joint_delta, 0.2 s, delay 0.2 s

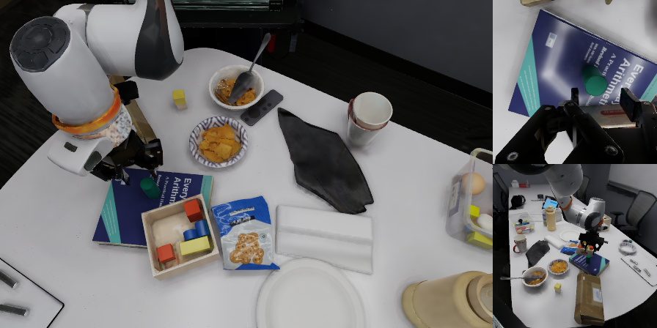R joints -11 40 6 -104 -4 145 -23, 653 -63 137, 2 2 -100, -31 95 1, 52. Camera 922 167 732, -45 -2 -89, -2 100 -1

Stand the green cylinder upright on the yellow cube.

R517526488525493490526501
